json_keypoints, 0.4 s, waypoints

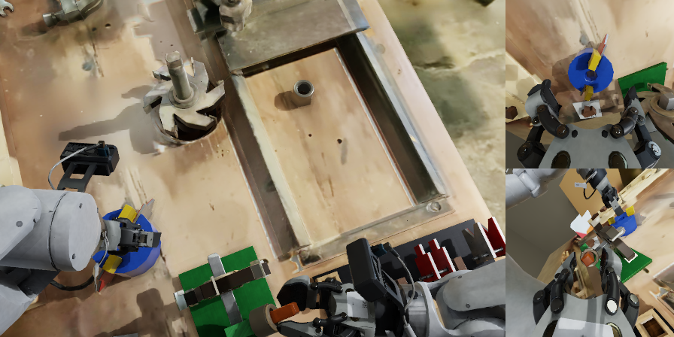R 229 -3 149, 31 95 -2, 78 -27 -57, 44. L 405 200 102, 14 -6 -99, -35 -94 0, 119. Camera 223 42 798, 30 -9 -95, -29 -96 0
{"right": {"points": [191.8, -117.4, 150.8, 204.5, 5.1, 166.7, 254.2, -12.0, 130.5]}, "left": {"points": [387.7, 207.1, 220.1, 380.7, 134.8, 101.8, 429.3, 265.5, 101.3]}}

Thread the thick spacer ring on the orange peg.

{"right": {"points": [192.6, -134.3, 161.6, 204.0, -11.5, 178.3, 255.6, -29.0, 140.7]}, "left": {"points": [387.6, 207.3, 219.9, 380.4, 134.7, 101.7, 429.4, 266.0, 101.1]}}
